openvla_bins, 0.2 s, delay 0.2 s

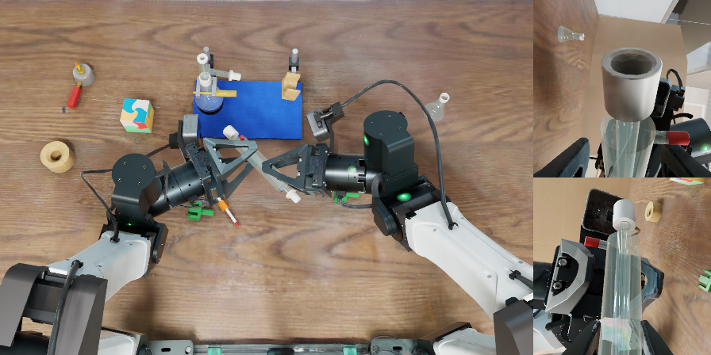R 8 -13 739, -96 -6 27, 26 18 95, 24. L -25 -35 752, 90 -39 20, 0 -44 -90, 44. Camera 906, 1 -32 -95

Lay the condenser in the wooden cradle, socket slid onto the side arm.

128 128 128 128 128 128 0 128 128 128 126 129 128 109
